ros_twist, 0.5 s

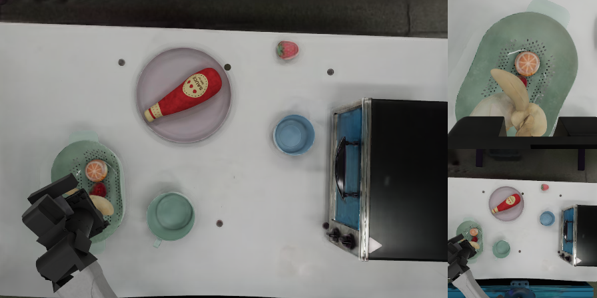R 362 303 156, 28 16 -95, 48 -87 -1, 14. Camera 516 27 1046, 2 -2 -100, 2 -100 2

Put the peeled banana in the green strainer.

twist: {linear: {x: -0.016, y: 0.012, z: -0.106}, angular: {x: -0.08, y: 0.12, z: -0.02}}
gripper: {position: 0.000}
